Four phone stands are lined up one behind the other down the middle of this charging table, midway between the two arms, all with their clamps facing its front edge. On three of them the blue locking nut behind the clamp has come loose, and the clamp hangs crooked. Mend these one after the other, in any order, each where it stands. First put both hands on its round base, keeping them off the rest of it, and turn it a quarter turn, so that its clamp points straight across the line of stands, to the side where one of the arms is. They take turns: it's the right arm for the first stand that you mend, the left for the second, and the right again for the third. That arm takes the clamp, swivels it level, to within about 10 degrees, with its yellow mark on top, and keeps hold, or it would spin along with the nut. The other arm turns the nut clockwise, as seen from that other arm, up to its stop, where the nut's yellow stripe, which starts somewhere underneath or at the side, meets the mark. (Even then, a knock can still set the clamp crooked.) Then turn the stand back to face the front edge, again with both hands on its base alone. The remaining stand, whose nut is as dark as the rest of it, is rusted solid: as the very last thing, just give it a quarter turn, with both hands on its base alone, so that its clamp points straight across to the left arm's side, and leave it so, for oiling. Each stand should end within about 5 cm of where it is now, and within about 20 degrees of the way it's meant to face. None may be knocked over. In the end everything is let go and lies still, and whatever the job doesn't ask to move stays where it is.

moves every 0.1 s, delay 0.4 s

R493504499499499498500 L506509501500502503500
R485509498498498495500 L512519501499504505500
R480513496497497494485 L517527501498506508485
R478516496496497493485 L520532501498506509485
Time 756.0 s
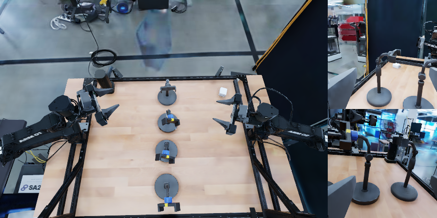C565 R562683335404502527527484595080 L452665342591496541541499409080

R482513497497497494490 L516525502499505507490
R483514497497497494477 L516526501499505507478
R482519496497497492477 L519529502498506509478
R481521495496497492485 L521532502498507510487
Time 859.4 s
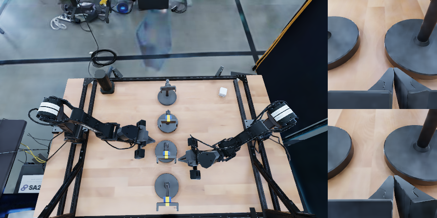C565 R522722285418557500500500600000 L491722308582557500500499400000

hold
hold
hold
R500500512 L498500505
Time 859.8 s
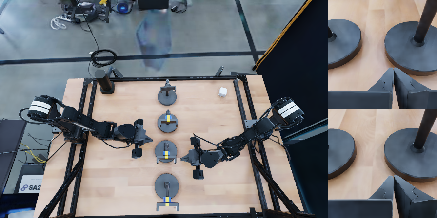C565 R524720285418557500500500600000 L489720308582557500500499400000

R500500523500501500500 L497501510501501500500
R502500533 L496501515
R504499535501501501500 L496501516
R503499532 L497500513500501499500
R505500531 L499500513
R505498533 L499501515500502499500
R506498536500501500500 L499501517
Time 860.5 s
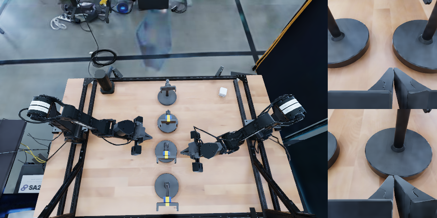C565 R525720295418557501501500600000 L488721313582557500500500400000

R504498523 L500500511
R504499522 L501500510
R505498530501500501500 L501500514500501499500
R507498537 L501500517
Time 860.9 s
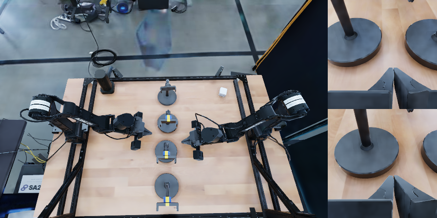C565 R527719308418557502502500600000 L487721319583556499498500400000

R505498522 L500500510
R504498523 L501500510500501500500
R506498529500501500500 L502501513
R506497537 L503500517501501499500
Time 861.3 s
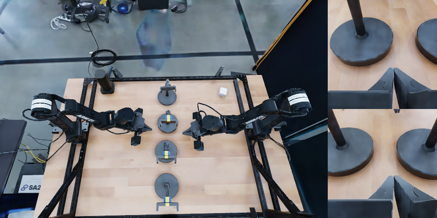C565 R528719320417556503503500600000 L487721324583556498498500400000

R504499522 L502500511
R503498523501500501500 L502500510
R504498530 L503500514500501499500
R505497537501501501500 L503500517
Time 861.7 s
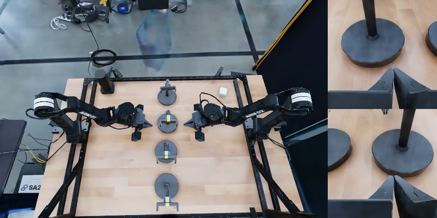C565 R530718331417556503504501600000 L488721329583555497497500400000

R503498524 L502500510
R503499523 L503501510500502500500
R503499530 L503502513
R504499538500501500500 L505500516
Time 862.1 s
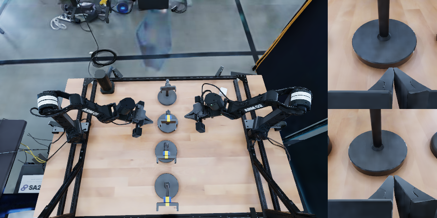C565 R532717340416555504505500600000 L489721334584555497496500400000

R502499523 L502501510
R501500524500501501500 L503501510500501499500
R501500530 L504502513
R502499539501501501500 L505502516
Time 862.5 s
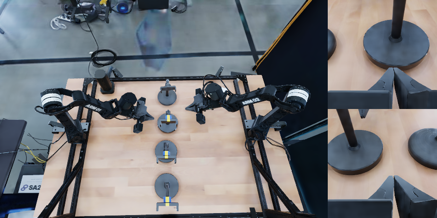C565 R533716353416554505506500600000 L490722340584554495494500400000

R501500524 L503501510
R498501523 L504501510500501499500
R495502530 L505502513
R495502538501501501500 L507501516500502499500
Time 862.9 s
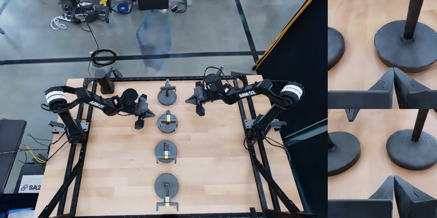C565 R534716365416553506507501600000 L491722345584553495494500400000

R497502523 L503502510
R492505521 L504503509
R485508526500501500500 L506503512500501499500
R485508530 L506503515
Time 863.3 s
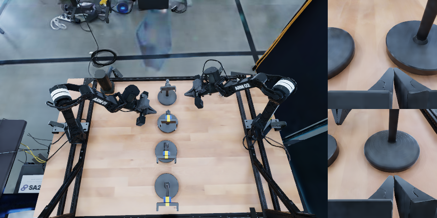C565 R533717376416553506508500600000 L493723350585553494493500400000

R490507519 L504502509
R489507511 L504502506
R486508508 L504503507
R486507507500501501500 L504502507
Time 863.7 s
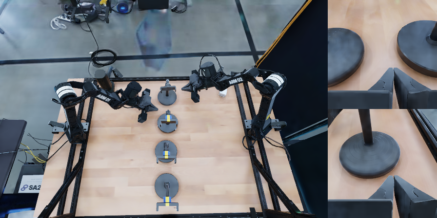C565 R529720386415553508509500600000 L495724355585552492491500400000

R489507506 L503502505500501499500
R491505505 L502501504
R493504504 L502501504
R494503503 L502500503
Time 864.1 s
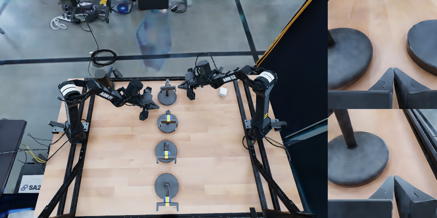C565 R524723391415553508509500600000 L497725358585552492491500400000

R495503502 L501501502
R495502503 L501502501
R496503503 L501501501
R496501503 L501501501
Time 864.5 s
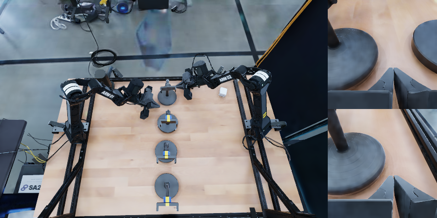C565 R521725392415552509510500599000 L498726359585551492490500400000

R497501502 L501501502
R498500502
hold
hold
